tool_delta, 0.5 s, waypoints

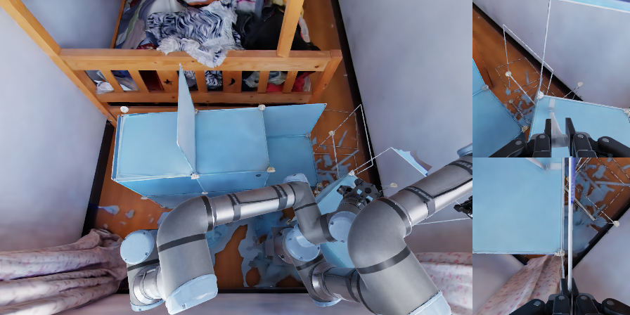R 780 837 148, -2 100 0, 76 2 66, 5. L 458 874 211, 55 69 48, 74 -12 -66, 19. Camera 1786, 0 93 37, 100 0 0

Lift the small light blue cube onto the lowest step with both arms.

R569445344491492509495 L583437396486506500481
